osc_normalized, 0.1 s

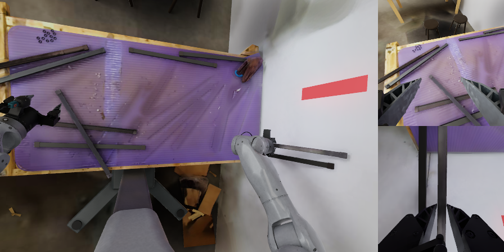R 225 -615 260, -3 -89 -45, 100 -3 0, 20. L 367 292 236, 56 -16 -81, -27 -96 1, 83. Camera 308 4 967, -1 -28 -96, 3 -96 28

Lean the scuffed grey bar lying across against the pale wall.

[0.001, 0.003, -0.003, 0.000, 0.000, 0.000, 1.00, 0.000, 0.000, 0.000, 0.000, 0.000, 0.000, -1.00]
